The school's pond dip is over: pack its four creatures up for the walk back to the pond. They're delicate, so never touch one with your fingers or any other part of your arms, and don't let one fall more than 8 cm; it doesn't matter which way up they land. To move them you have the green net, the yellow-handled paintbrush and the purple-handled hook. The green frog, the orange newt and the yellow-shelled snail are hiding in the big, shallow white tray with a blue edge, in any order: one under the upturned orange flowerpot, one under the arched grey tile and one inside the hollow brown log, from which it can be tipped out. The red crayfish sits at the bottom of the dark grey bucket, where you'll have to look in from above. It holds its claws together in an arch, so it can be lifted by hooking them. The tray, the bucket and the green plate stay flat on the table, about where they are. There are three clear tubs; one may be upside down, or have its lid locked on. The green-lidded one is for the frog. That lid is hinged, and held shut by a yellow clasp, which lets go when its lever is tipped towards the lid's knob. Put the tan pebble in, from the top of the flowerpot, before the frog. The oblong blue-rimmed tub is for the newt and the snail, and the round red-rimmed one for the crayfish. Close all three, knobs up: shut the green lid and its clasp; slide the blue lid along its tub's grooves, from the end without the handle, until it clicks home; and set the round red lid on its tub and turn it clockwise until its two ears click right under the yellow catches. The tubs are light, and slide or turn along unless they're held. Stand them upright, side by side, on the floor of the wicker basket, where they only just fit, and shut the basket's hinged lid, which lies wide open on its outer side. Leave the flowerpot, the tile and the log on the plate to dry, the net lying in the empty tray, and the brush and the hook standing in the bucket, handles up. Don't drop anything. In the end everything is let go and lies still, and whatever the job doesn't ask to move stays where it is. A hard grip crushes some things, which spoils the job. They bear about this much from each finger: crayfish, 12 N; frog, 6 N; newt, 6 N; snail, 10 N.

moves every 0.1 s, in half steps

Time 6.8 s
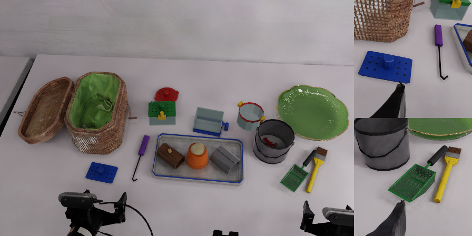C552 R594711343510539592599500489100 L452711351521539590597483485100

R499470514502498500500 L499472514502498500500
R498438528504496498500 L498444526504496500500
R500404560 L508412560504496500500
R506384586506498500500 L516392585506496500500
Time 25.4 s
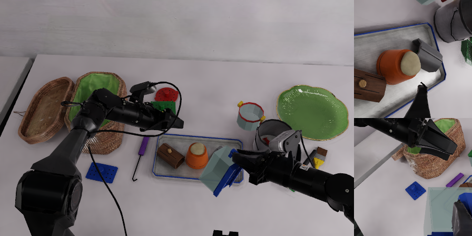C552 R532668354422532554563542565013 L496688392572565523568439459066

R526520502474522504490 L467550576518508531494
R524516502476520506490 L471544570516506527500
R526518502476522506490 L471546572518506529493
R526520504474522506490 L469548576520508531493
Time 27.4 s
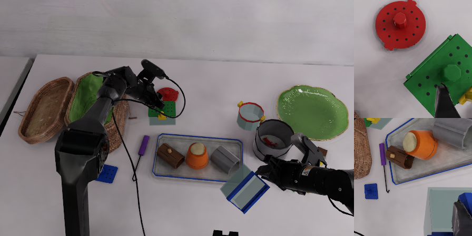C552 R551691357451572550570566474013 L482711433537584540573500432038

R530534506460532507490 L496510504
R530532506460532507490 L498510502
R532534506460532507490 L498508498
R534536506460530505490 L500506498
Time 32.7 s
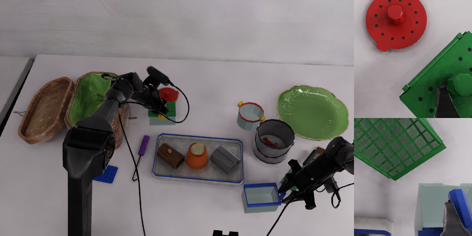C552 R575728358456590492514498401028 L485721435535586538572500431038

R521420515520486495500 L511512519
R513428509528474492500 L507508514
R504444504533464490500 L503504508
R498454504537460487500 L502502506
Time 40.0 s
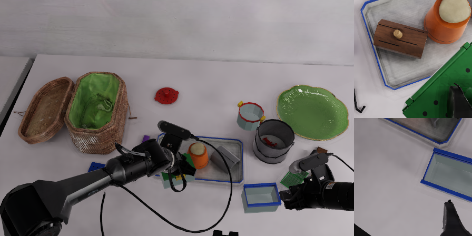C552 R565695344460582542587519546028 L500704370522586546590501456018

L542502439504484500490
L546506443504484500490
L553512448504484498490
L561512450504482498490
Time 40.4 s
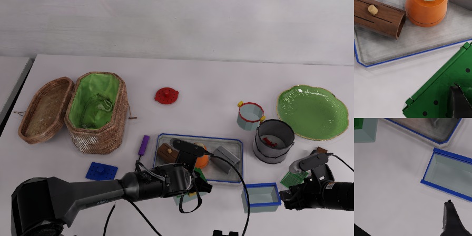C552 R565695344460582542587519546028 L508707359517586548593501464018

L546502467504488498490
L548502469504488498490
L552506466504486498490
L563512458504484498490
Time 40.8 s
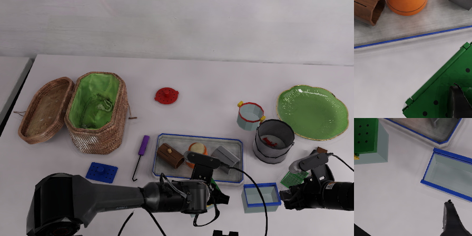C552 R565695344460582542587519546028 L517710352515586549596500470018

L548506467504488498490
L548506467504488500490
L554508464504486500490
L563512458504484500490
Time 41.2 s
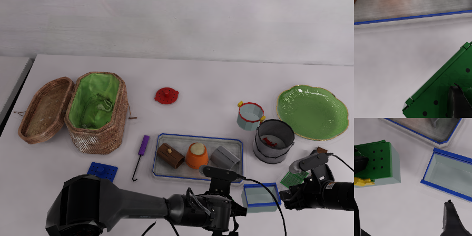C552 R565695344460582542587519546028 L527713346511586550597500477018

L548508469504488500490
L531528480504492500490
L517550489504494500490
L512542495504496500490
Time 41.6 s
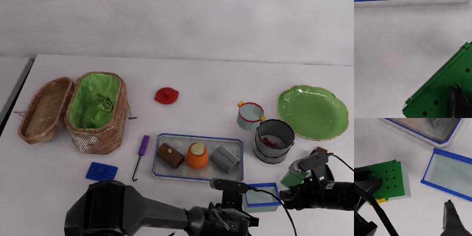C552 R565695344460582542587519546028 L532720342507586550599502483018

L508526497
L504512500
L500502502506502498490
hold
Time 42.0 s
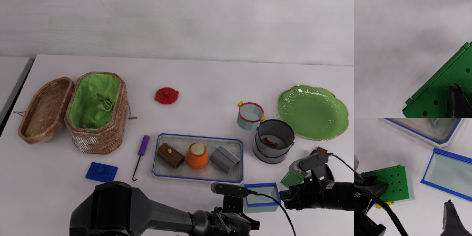C552 R565695344460582542587519546028 L533722341508586551599501483018

L500498502504502500519
L500498502502502500519
L500498502502502500516
hold
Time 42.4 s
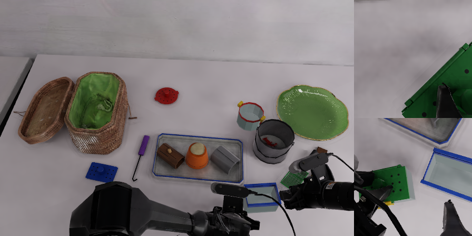C552 R565695344460582542587519546028 L533722342509585551599500483036

hold
hold
hold
L493472488500502500500
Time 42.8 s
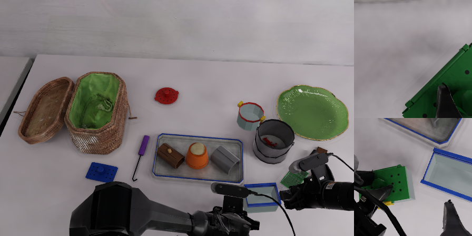C552 R565695344460582542587519546028 L533722342509585552598500482036

L489444479498504500500
L487438479
R485510491502498498500 L479456513494514504500
R471520482506494496500 L473476548492522507500
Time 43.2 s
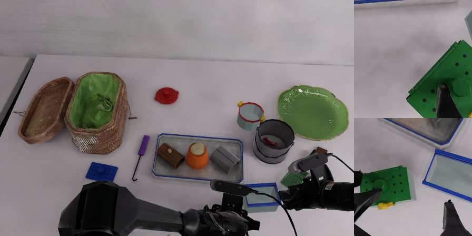C552 R563695344459581542586519546028 L531714340511586550597501477036

R467524480506494494500 L474490560492524507500
R471528480505496492500 L475496570490528507506
R471526480506496494500 L475498574488532507506
R477524484504498494500 L482498561490530507500
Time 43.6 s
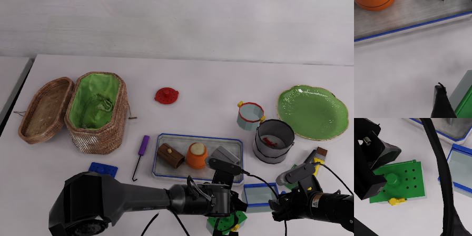C552 R557699340460581543585516550028 L526713352514589544593504462041

R475524484504498494500 L480498566490530507500
R473526482506496494500 L481496569490530505500
R479522487506498496500 L488494553492524503500
R477526486506496494500 L488490559492526501505
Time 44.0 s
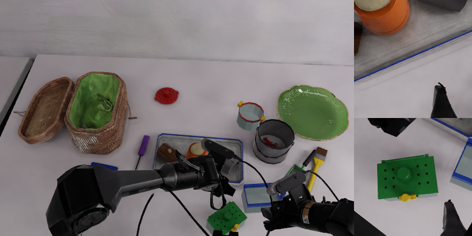C552 R553701336461581544585513552028 L522715362516592537586506449042

R471530482505496492500 L489490567492528501505
R475526486503496492500 L494490555494524500500
R473532484505496490500 L490494559492526503500
R468538478507494487500 L485496567490528505500
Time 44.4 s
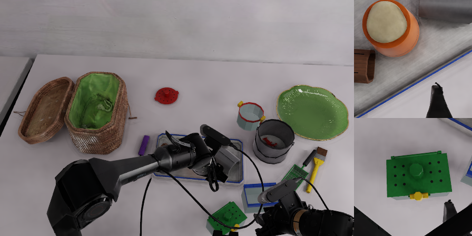C552 R548705333461580545583510554028 L519713372519593531578505437046

R473534480505496490500 L486498557492524505500
R470538478507496487500 L482498559490526505506
R468542476509494485500 L482498557488526505506
R466544472509494483500 L484498559488528505500
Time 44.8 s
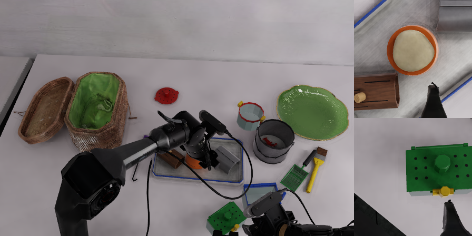C552 R541710328462581545582507557028 L516713382520595524568504426051

R479532485507496487500 L487498539492518503500
R494520496505500490500 L490498531492516503500
R502512502505500492500 L494498528492514503500
R506508504505498492500 L494498530492514503500
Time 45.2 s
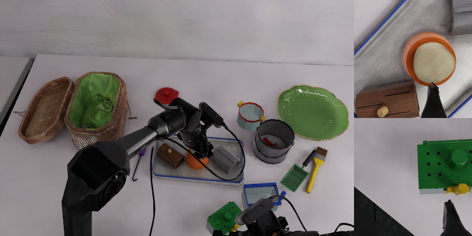C552 R538712327463581546582505557028 L514713388519596519560503420051

R506508504506498494500 L492498529494510500500
R506508506505498492500 L494498522494508500500
R508508505505498492500 L495498518494508500500
R508508503504498494500 L495498516494508500500
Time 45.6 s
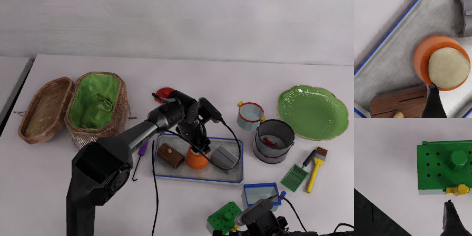C552 R539712327464581547581503558028 L513713392519597516556503417051

R506506502 L495498516496508498500
R504504502 L495498516496506498500
L499498512496504498500
L501498508
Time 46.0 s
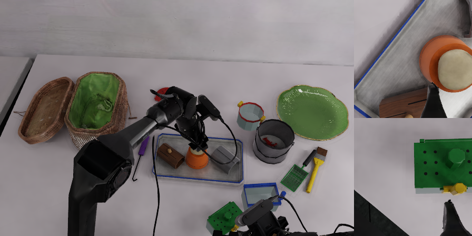C552 R539713327465581547581502558028 L512713394519597515553502415051

L502498504
hold
hold
hold
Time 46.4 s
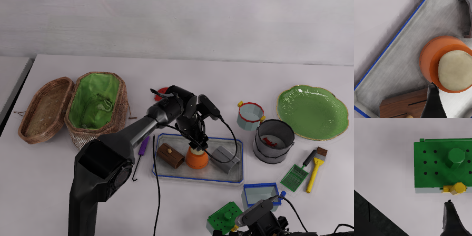C552 R539713327465581547581501559028 L512713394519597514553502415051

hold
hold
hold
hold
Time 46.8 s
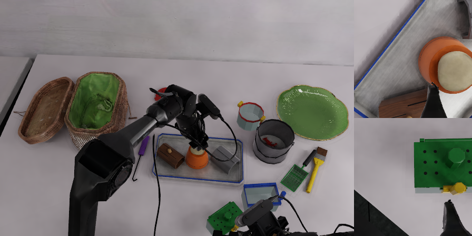C552 R539713327465581547581501559028 L512713395520597513553501415051

hold
R495516510 L506518498
R491528519 L512534497
R488534523 L516542499
R485524515 L514536499
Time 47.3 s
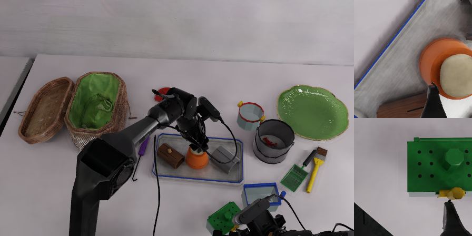C552 R539717330467581548581499559028 L513717395519597513553500415051

R487518513 L514530497
R487516511 L512526497502502498500
R489518511 L512526499
R489516509 L512526499
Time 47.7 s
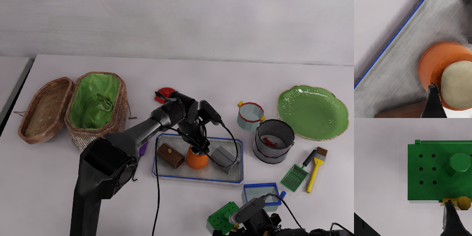C552 R538720332466581548581499559028 L514721395520597513553500415051

R491514509 L512524499
R491514509 L510522497
R492510507 L510518497
R492508505 L508514497
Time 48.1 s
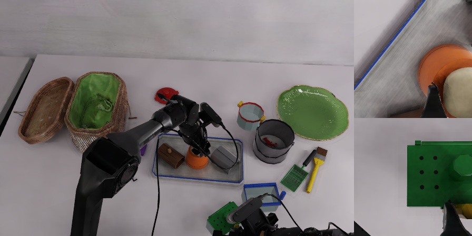C552 R537723333466581548581499559028 L514723395520597513553500415051

R494508504 L508512497
R494504502 L508510495
R496502502 L506508496
R498500500498502502490 L506508496
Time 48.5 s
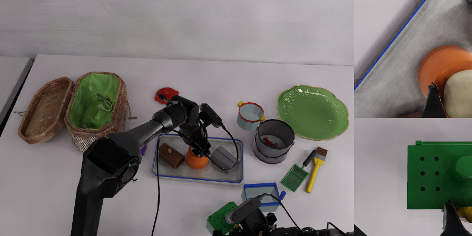C552 R537723333466581548581499559026 L515724395520597513553500415051

R498500500498502502490 L506506496
R498500500498502502494 L506506496
L506504496
L504502498
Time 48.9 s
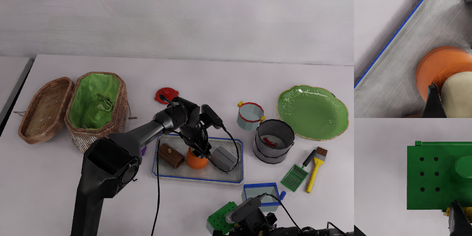C552 R537723333466581548581499559018 L515725395520597513553500415051

hold
R498500500498500500482 L500500500500500500460
R498500500498500500482 L500500500500500500460
R500500500498500500490 L500500500500500500460
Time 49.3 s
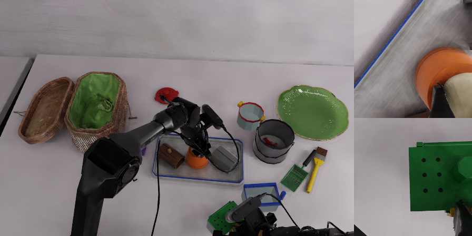C552 R536724334466581547581500559010 L515725395520597513553501415043

R500500500500500500490 L498500500500500500460
R500500500500500500490 L500500500500500500460
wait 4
R498498500492500495490
R498498502483500487490
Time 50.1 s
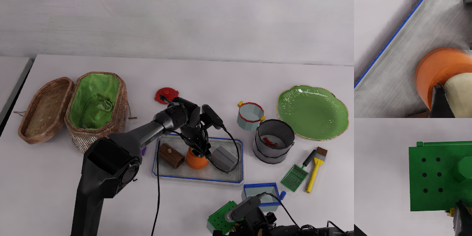C552 R536723334467583545581500559011 L515725395520597513553501415043

R496498502473500482490
R496498502468500478490
R496498500464498474490
R500500500462498473490
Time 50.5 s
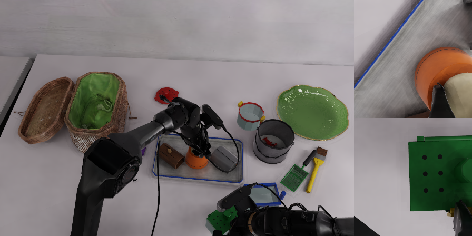C552 R535723335479593530582500557011 L515725395520597513553501415043

R502500498460496473490
R502500498460496473490
R502502496473496480490
R502502494485498489490
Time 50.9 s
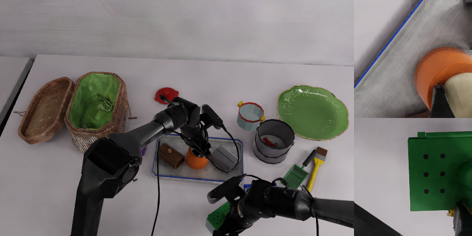C552 R535724335491599512581500558011 L515725395520597513553501415043

R502500494494498496490
R502500496
R500476500
R496454502
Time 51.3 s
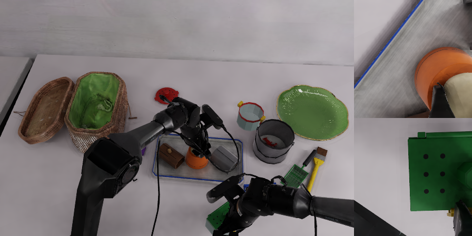C552 R535722335492599510581500558011 L515725395520597513553501415043

R491438511
R485430519
R480434527
R478438534
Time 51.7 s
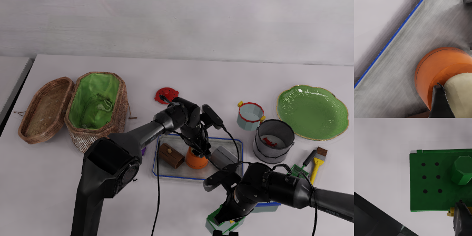C552 R532713339492599510581500558011 L515725395520597513553501415043

R476456536
R476468534
R480478529
R487484519
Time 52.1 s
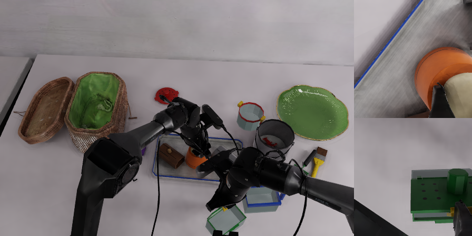C552 R528708344492599510581501558011 L515725395520597513553501415043

R489490517
R489492517
R489494519
R489494519
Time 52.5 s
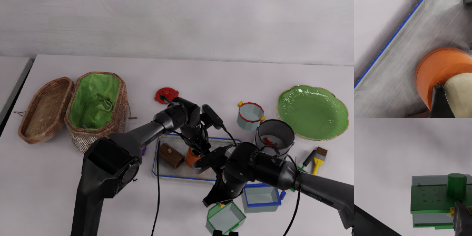C552 R527708347493599509581501558011 L515725395520597513553501415043

R489494517
R489492517
R489492515
R493492511
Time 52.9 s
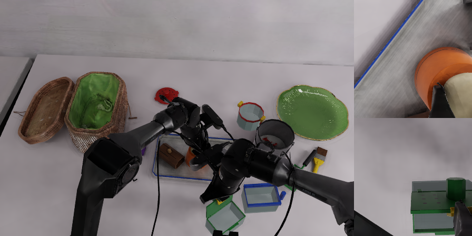C552 R525709349493599509581500558011 L515725395520597513553501415043

R496492506
R498492504
R498492502
R498492502
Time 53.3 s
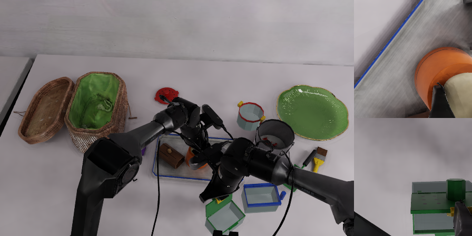C552 R525709349493599509581500559011 L515725395520597513553501415043

R500494502
R500496500
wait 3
R500498500502500502516
R500498500502500502516
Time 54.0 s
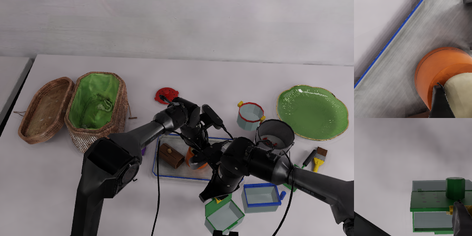C552 R525708349493599509581501559018 L515725395520597513553501415043

R500498500502500502513
hold
hold
hold
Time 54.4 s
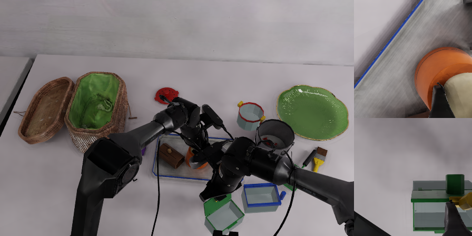C552 R525708349492599510581501559025 L515725395520597513553501415043

hold
R503486492513500509500
R507468485525500518500
R517456483536500526500
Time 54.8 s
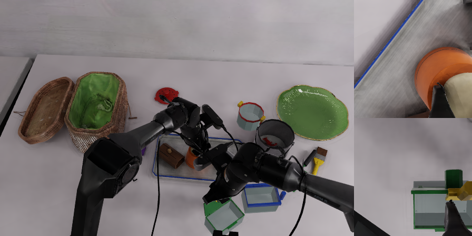C552 R526705348486597517581502558025 L515725395520597513553501415043

R525452484540502527500
R547464491530506524500
R566476497520510523500
R578484499511510519500
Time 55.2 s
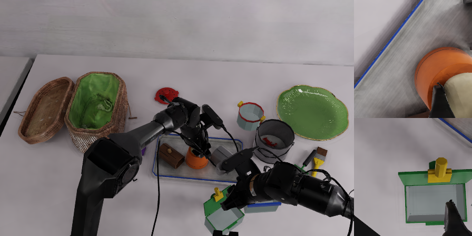C552 R534699345473591533583504556025 L515725395520597513553501415043

R584488500507510518500
R584488498505510518500
R584490496505508518500
R554494498505504512500
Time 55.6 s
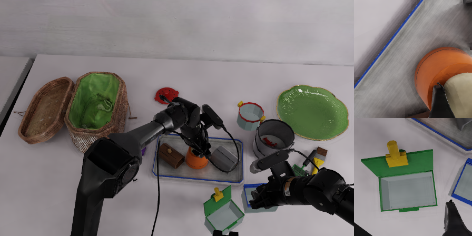C552 R549697345467586538586511550025 L515725395520597513553501415043

R554494496503504510500
R562492496503506512500
R554494496503504510500
R551496490501502510500
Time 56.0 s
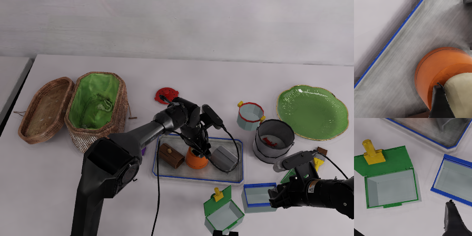C552 R559696345463583542587516546025 L515725395520597513553501415043

R555498490501502510500
R539498491499500508500
R515500491498496504500
R497500492 L501472492504506502490
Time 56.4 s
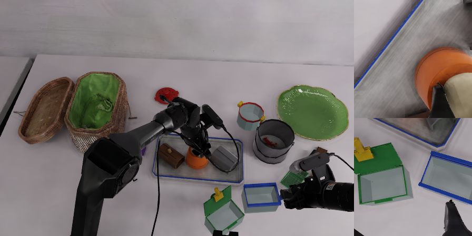C552 R565695345461581544587518545025 L515725395520597513552501415043

R498502494 L505444484506510502490
R498502494 L505438482508512501490
R498502494 L508426469514522501490
R498502496 L511422459518530501490
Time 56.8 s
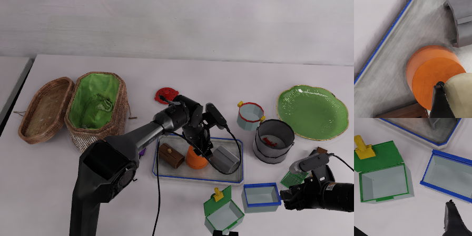C552 R565695344460581543587519546025 L517717391521596515546504411043

L509438463516528501490
L509440455516530503490
L507438451518532503490
L505446458516528503490
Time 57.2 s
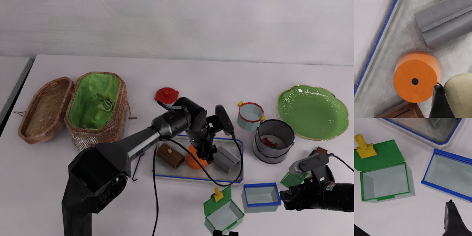C552 R564695344460581543587519546025 L520708384525595520530512405043

L507440455518530503490
L509438451520532503490
L505448460516528503490
L507446455516532505490
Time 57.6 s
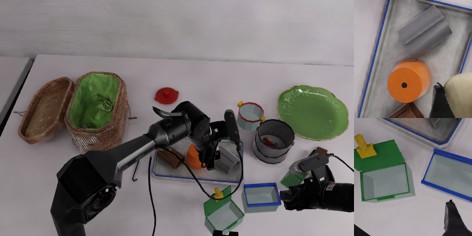C552 R564695344460581543587519546025 L523700376528593524514521403043

L509444449518536505490
L512442439522542506490
L516440435524544506490
L514450437523544508490
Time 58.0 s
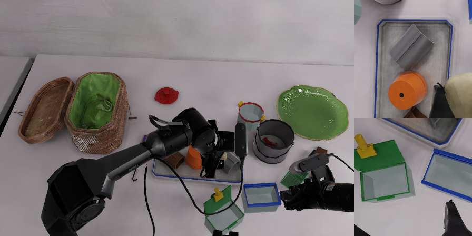C552 R564695344460581543587519546025 L526692366532591527490531405043

L514458437521544511490
L514466437521544513490
L514470437521544513490
L514476439521544513490
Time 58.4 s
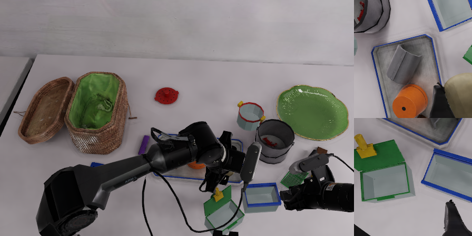C552 R564695344460581543587519546025 L530689355533590527465539415043

L514480439521544513490
L514488441519544515490
L514496441517544517490
L512510443515542519490
